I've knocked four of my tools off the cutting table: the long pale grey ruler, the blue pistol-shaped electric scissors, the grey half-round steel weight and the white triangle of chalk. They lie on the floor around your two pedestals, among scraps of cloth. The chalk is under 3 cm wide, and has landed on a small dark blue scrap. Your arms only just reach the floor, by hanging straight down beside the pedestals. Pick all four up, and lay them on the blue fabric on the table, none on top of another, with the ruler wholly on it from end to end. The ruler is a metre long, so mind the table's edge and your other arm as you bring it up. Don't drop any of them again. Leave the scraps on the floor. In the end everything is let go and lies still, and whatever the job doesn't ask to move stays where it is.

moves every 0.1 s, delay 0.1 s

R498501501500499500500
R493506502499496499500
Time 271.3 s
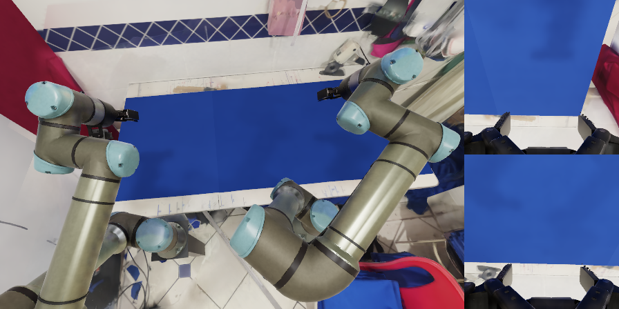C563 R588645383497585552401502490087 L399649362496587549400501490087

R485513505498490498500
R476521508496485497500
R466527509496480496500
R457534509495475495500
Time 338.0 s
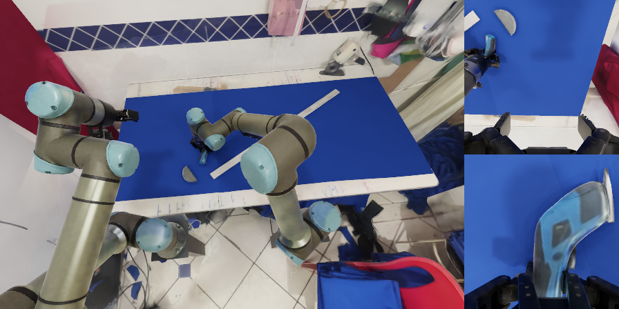C563 R457751383500600500596500472035 L399649362496587549400501490087

R500502499500500500518
R500501499500500500518
R500500499500500500511
hold
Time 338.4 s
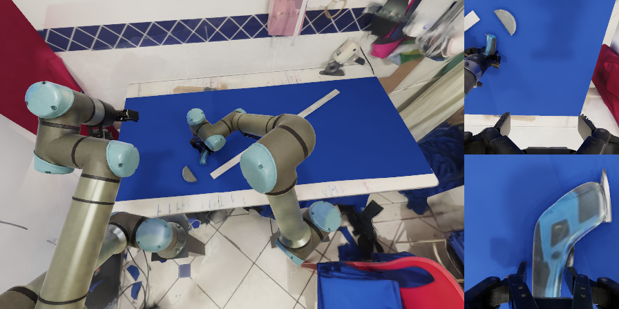C563 R458752383500600500596500472052 L399649362496587549400501490087

hold
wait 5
R500494500500500500535
R500488500500500500535
R500483500500500500533
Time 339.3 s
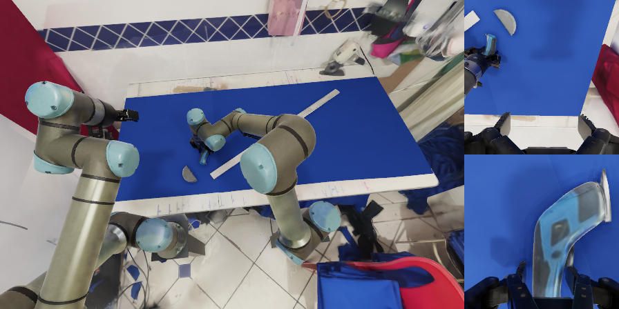C563 R458750383500600500596500472067 L399649362496587549400501490087

R500482501500500500520
R500483501500500500507
R500486501
R500486500
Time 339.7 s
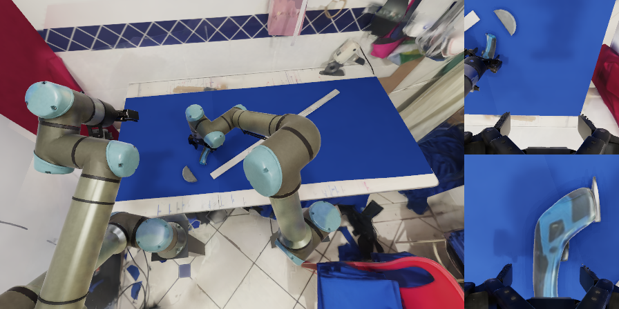C563 R458745383500600500596500472087 L399649362496587549400501490087

R500485500
R500483501
R500483501
R500483501
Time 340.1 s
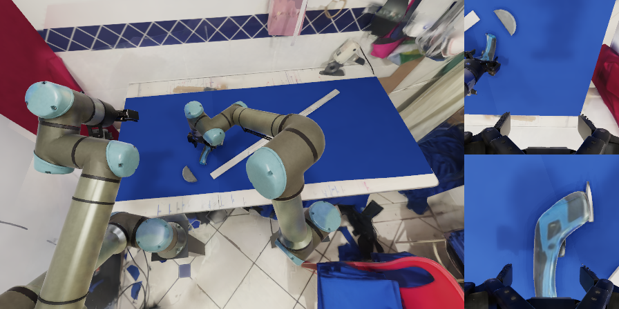C563 R458739383500600500596500472087 L399649362496587549400501490087

R500486501
R500492501
R500497500
hold
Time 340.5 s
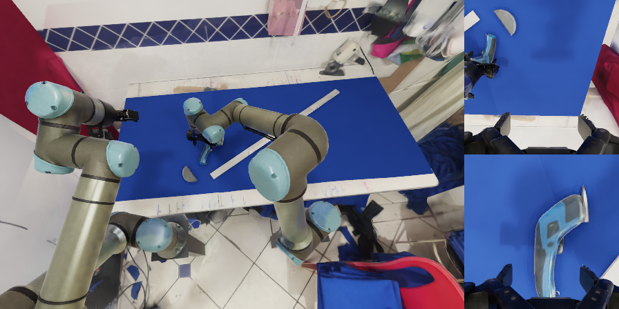C563 R458736383500600500596500472087 L399649362496587549400501490087

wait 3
L497503501499499500500
L488511503498495500500
L474523506495490500500
L459536506492485499500
L444548504490480498500
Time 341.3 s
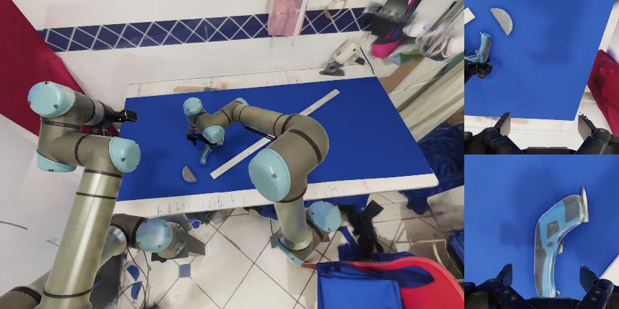C563 R458736383500600500596500472087 L391655363492589544402501480087

L431560497488476497500
L421569487487472496500
L413577474486470495500
L411582459486468493500
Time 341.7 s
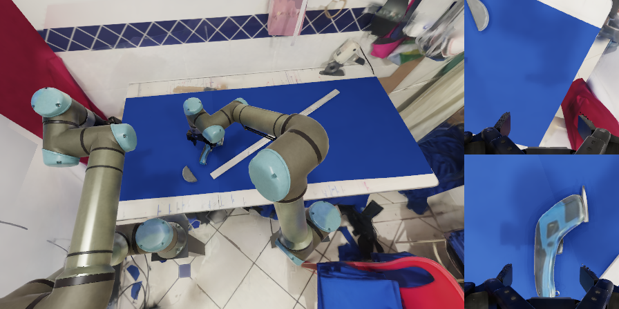C563 R458736383500600500596500472087 L364678358485595526414500449087

L412586443486467492500
L419587428486467490500
L429586416487467489500
L443583409489468488500
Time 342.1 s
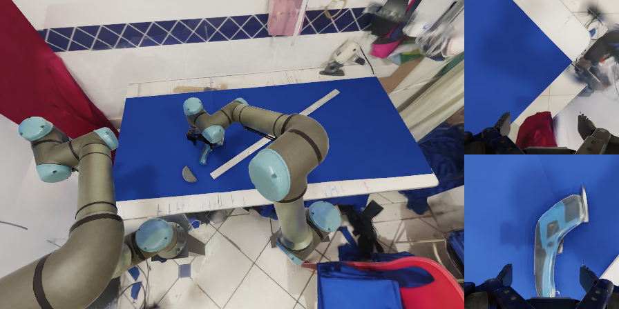C563 R458736383500600500596500472087 L335709334491599504441497419087

L458577406491469489500
L472569410492472489500
L484559418493475490500
L494548431495480491500
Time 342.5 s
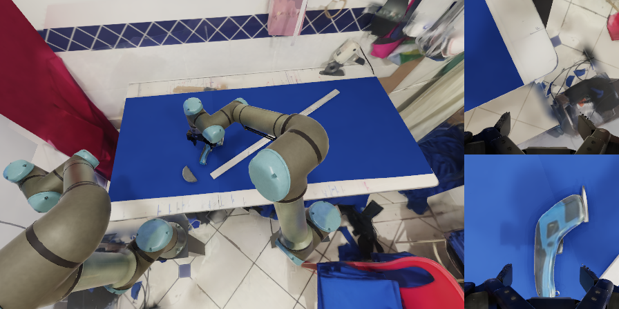C563 R458736383500600500596500472087 L324735301506600492473494404087

L500536447497485493500
L501522468499491496500
L501510486499496498500
L500503497
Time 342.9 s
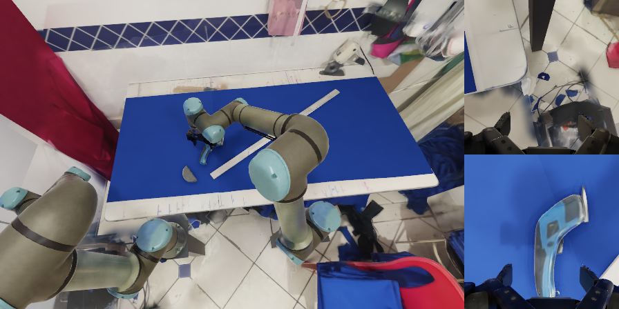C563 R458736383500600500596500472087 L324745287513599491487493401087

hold
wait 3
L498501500
L492506498501499500500
L482515494501497501500
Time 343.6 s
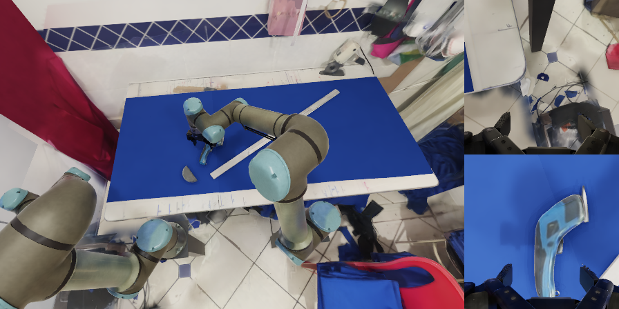C563 R458736383500600500596500472087 L323745287513599491487493401087

L472525490502496501500
L463534485502494501500
L457544478502494500500
L453555470502492501500
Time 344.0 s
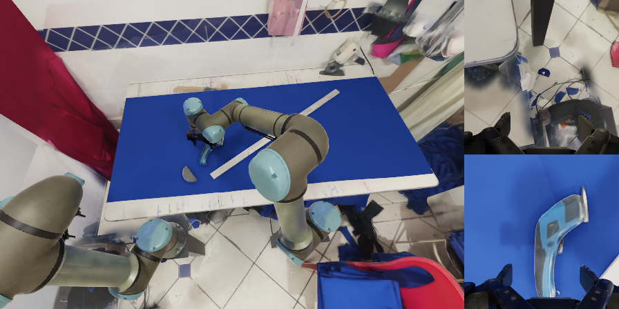C563 R458736383500600500596500472087 L311756282513599494493495400087

L452566461502492501500
L454577452503490502500
L459587442503490502500
L468596433503490502500
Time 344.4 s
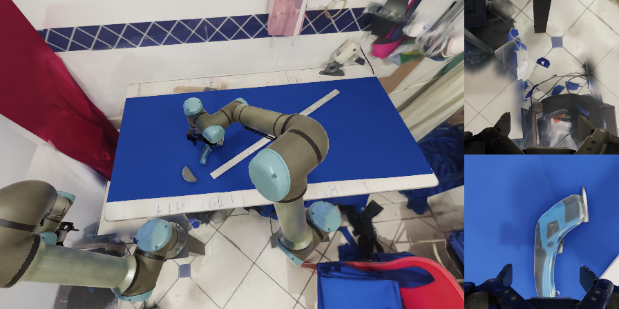C563 R458736383500600500596500472087 L295783265511599499505498400087

L478604426502490502500
L492610422502489502500
L507615420502489502500
L523615420502489503500
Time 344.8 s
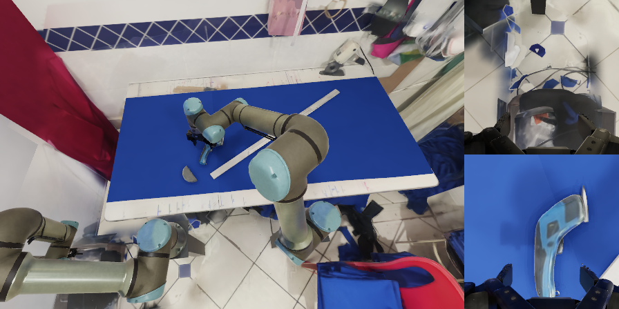C563 R458736383500600500596500472087 L291821238508600502518501402087

L537614424502490503500
L550610430502490503500
L559604440502491503500
L566596450501491503500
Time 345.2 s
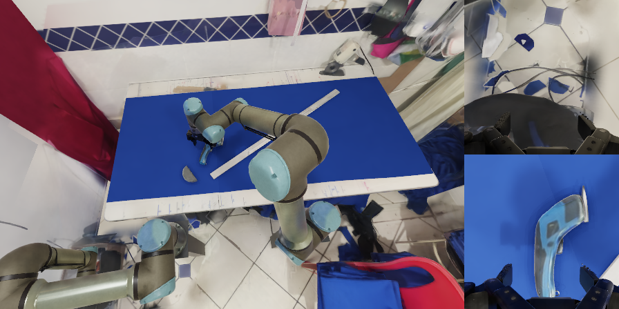C563 R458736383500600500596500472087 L307861213503600505530504405087

L569586460501492502500
L568574470500492502500
L563561479500494502500
L553548487500495502500
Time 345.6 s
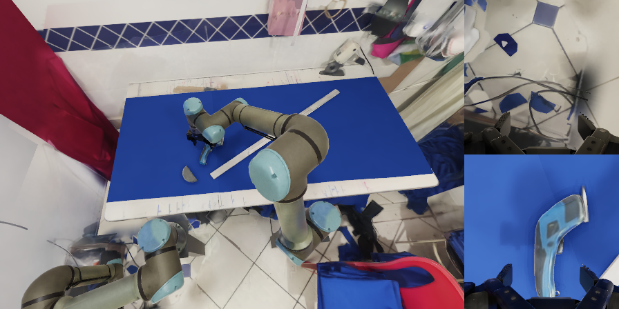C563 R458736383500600500596500472087 L331889201499600506539505408087

L541535491500497501500
L525521496
L512509498
L503503500
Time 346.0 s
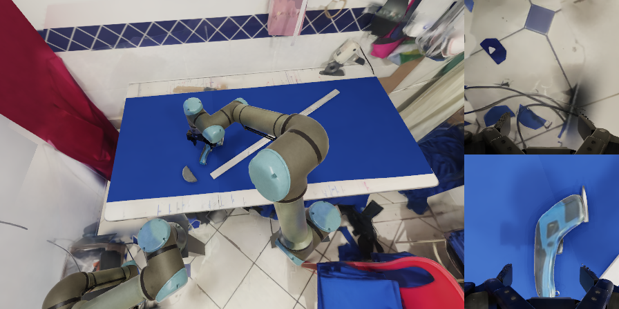C563 R458736383500600500596500472087 L342898199498600505542506409087

hold
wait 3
L498505504500501500500
L491520518500505500500
L483541538500512500500
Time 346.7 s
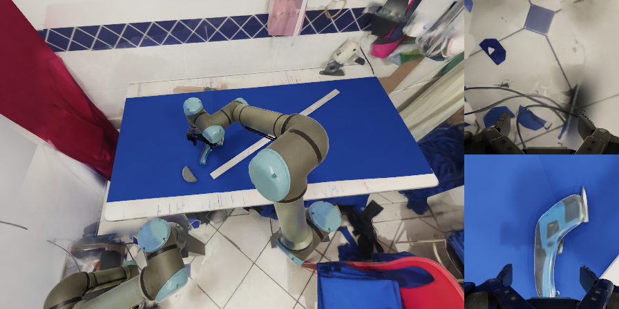C563 R458736383500600500596500472087 L341901201498600505540506409087

L479562559499519499500
L483576574498524499500
L493584585498528500500
L508586588498530500500
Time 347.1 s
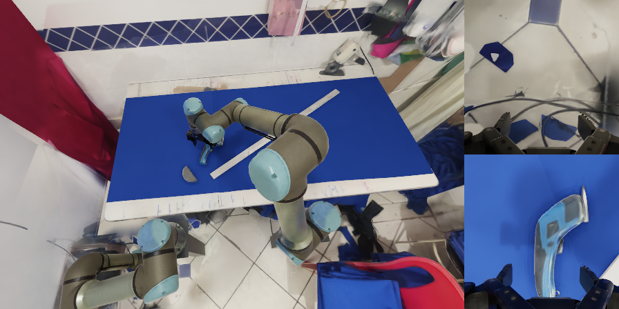C563 R458736383500600500596500472087 L333926225500600504514504401087

L522584585498531500500
L534577575497529500500
L541566561498527500500
L541552545498523500500
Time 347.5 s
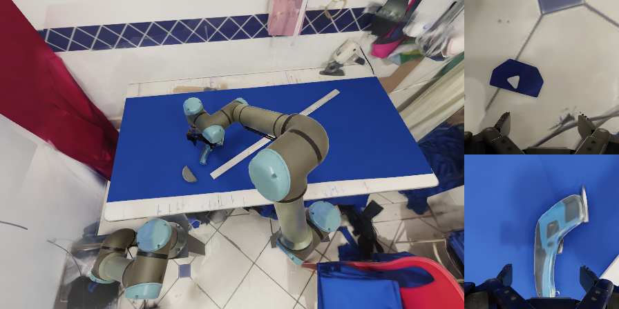C563 R458736383500600500596500472087 L343954253500600501477501403087

L536538530499518500500
L524523517499511501500
L511510507500505500500
L502502502
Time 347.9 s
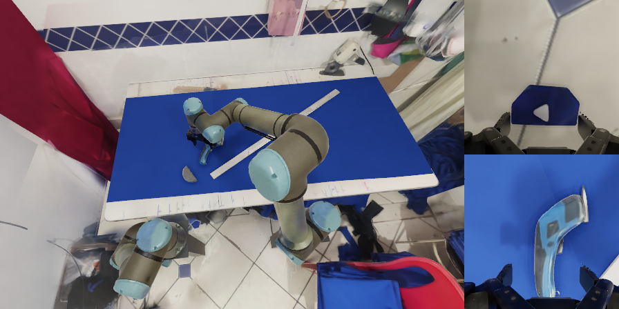C563 R458736383500600500596500472087 L352964262500600500461500408087

hold
hold
hold
hold
hold
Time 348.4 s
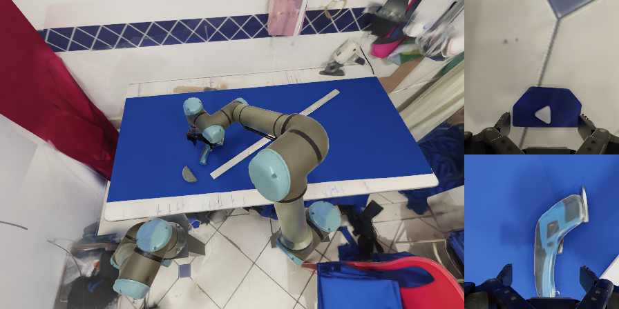C563 R458736383500600500596500472087 L352964262500600500461500408087

hold
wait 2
L500505500
L500509501
L501512501
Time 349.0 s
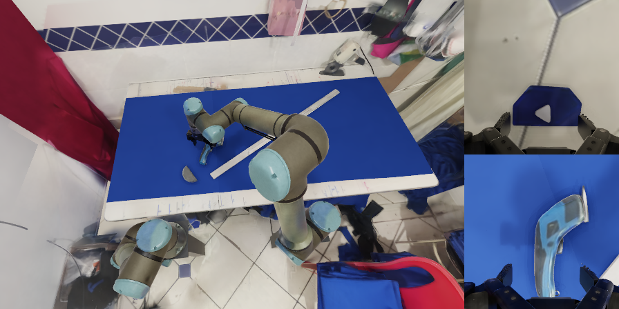C563 R458736383500600500596500472087 L351965262500600500461500408087

L502511500500499500500
L502510500
L502509500
L502508500
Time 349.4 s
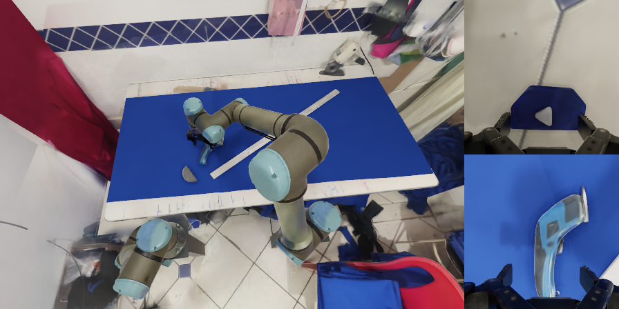C563 R458736383500600500596500472087 L352969262500600500462500408087

L502505500500500500460
L502502500500500500460
L502500500500500500460
L501500500500500500460
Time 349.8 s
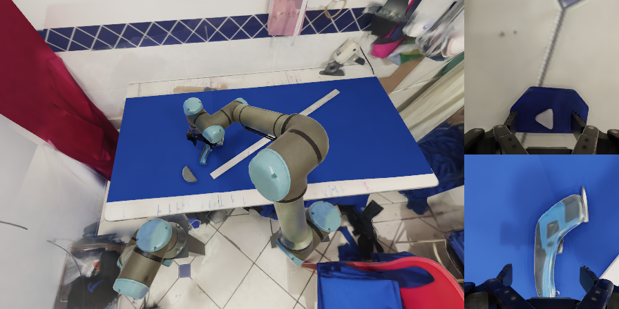C563 R458736383500600500596500472087 L352970262500600500462500408057

L500500500500500500460
L500500500500500500460
L500500500500500500463
L500500500500500500477
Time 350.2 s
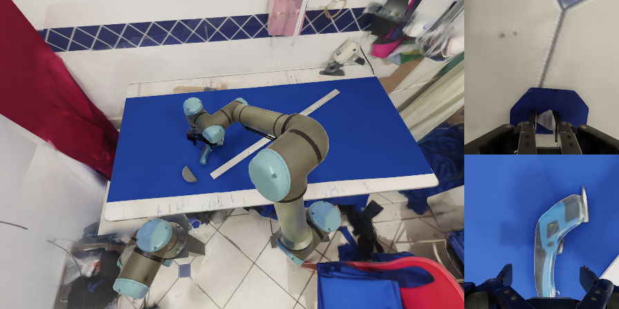C563 R458736383500600500596500472087 L352970262500600500462500408023

L500500500500500500477
L500500500500500500477
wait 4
L500494500
L500488500
L500483500
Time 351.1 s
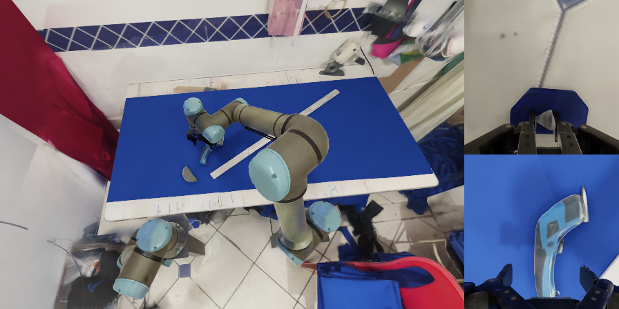C563 R458736383500600500596500472087 L352968262500600500462500408023

L499484500
L499490500
L499496500
hold
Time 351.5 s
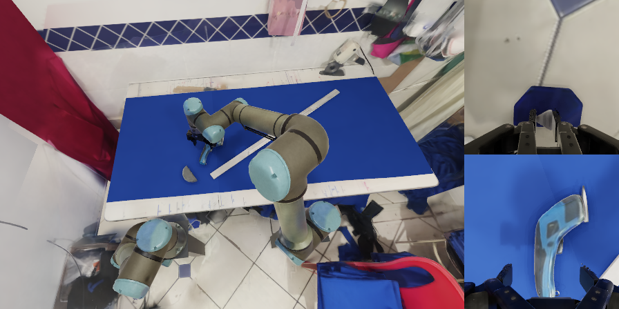C563 R458736383500600500596500472087 L352964262500600500462500408023

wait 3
L497497499500499500490
L488489494500496499490
L474475487501491499490
L462460476503487498490
L456445463504483498490
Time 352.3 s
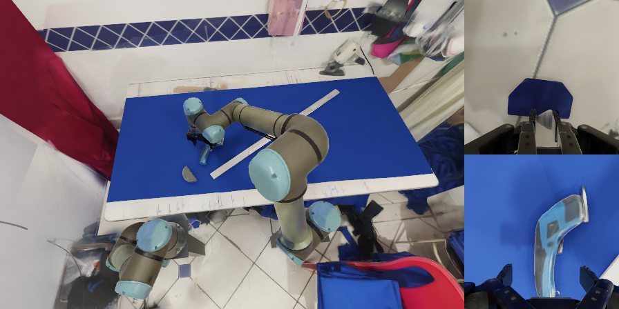C563 R458736383500600500596500472087 L345957258501600501470502405023

L455430447505480498490
L460417433505478498490
L472406420506477498490
L487400413506477499490
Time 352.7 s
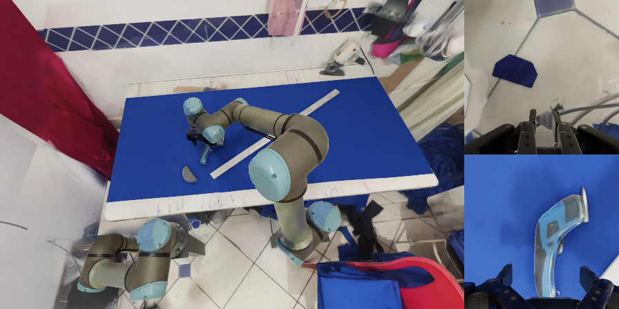C563 R458736383500600500596500472087 L332929235503600508496509400023

L504397412506477500490
L518400417506478501490
L529408428505480501490
L533421442504483501490
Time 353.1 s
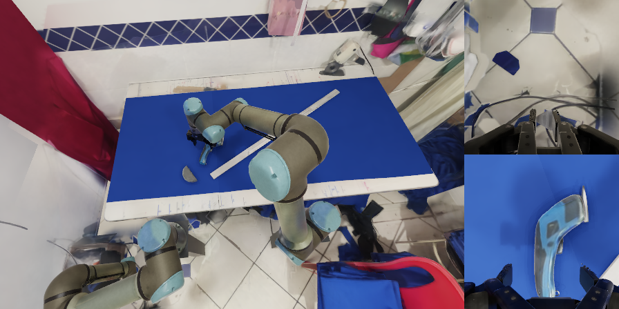C563 R458736383500600500596500472087 L338894205499599516524516404023

L531439458503488501490
L521461475502492501490
L510483489501497500490
L502495498
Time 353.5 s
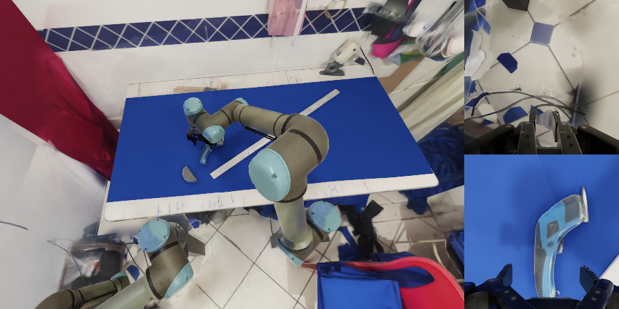C563 R458736383500600500596500472087 L347877194496598519535519408023

hold
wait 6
L496497500
L486489501499502500490
L472476503499505500490
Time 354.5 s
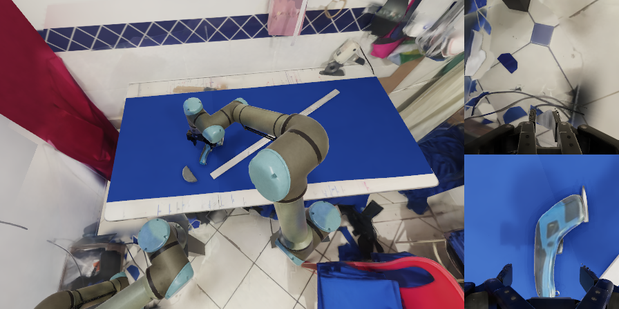C563 R458736383500600500596500472087 L345876194497598519534519408023

L458461507498508500490
L445447513498510500490
L436434522497512500490
L430422531496514499490
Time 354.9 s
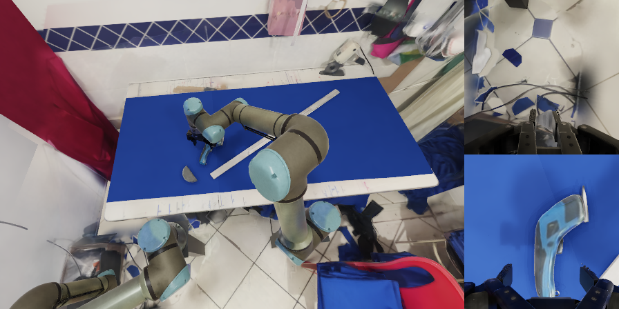C563 R458736383500600500596500472087 L327859198499599516523516404023

L429411543495516500490
L432402555495518500490
L439395567496519501490
L450391576495519500490
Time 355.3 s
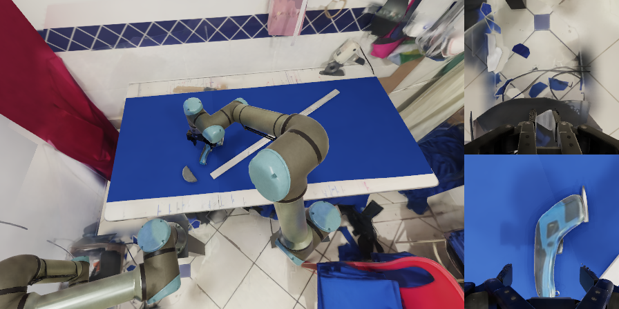C563 R458736383500600500596500472087 L302825216502599510502510401023

L462388584495520501490
L477387589495520502490
L493389590495521502490
L508395587495520503490
